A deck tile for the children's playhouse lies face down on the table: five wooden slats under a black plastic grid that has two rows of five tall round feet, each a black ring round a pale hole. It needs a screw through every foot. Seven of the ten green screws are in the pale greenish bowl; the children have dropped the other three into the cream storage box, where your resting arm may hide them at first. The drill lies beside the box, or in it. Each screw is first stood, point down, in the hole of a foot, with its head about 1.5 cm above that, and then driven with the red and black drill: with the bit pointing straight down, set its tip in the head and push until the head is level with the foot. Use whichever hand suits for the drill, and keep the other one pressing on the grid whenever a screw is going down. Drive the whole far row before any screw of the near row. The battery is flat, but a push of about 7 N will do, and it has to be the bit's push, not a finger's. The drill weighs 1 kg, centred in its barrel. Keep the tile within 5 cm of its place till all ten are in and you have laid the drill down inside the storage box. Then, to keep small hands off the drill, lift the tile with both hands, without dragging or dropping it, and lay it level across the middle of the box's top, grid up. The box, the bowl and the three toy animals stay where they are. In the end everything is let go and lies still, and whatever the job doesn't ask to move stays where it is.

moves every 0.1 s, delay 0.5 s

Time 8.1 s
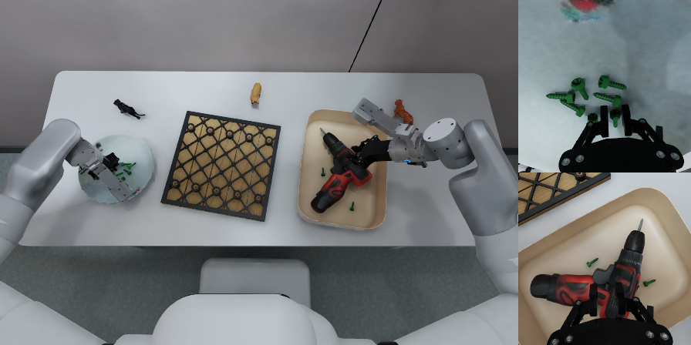C572 R561687324461587530560500580021e618646233 L388726329490599510429500430014e372637251

L499500500500500500507
hold
hold
hold
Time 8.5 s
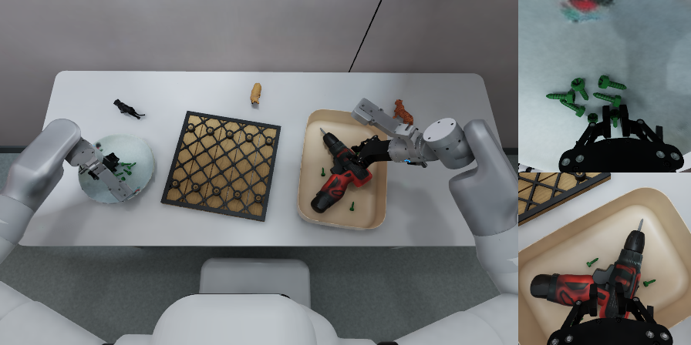C572 R561687324461587530560500580021e618646233 L388726329490599509429499430011e372637251

L499492500
L499484500
L519477508503496489500
L538475515506492478500
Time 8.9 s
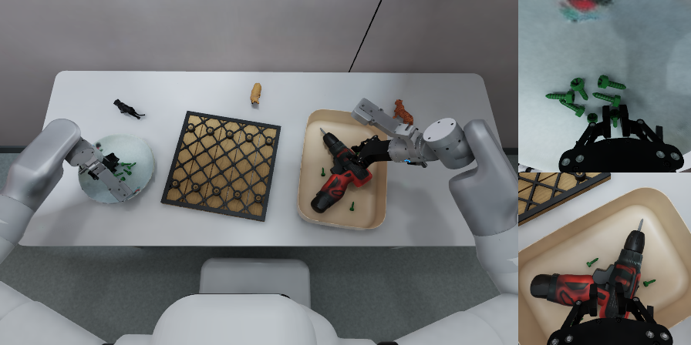C572 R561687324461587530560500580021e618646233 L388726329490599509429499430011e372637250

L545477519505490477500
L547481519502490479500
L553484520500491479500
L553485519498491479500
L553488519496492480500e511501521
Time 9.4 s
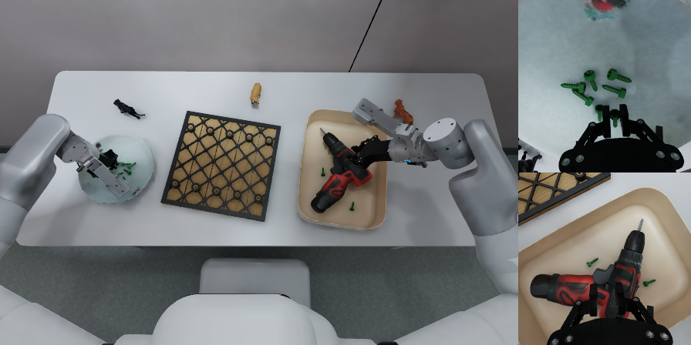C572 R561687324461587530560500580021e618646233 L395718331505599512434512426011e372636250

L555489519496492481500e513502522
L554492519494492482500
L556493518493492480500
L556496517492492480500
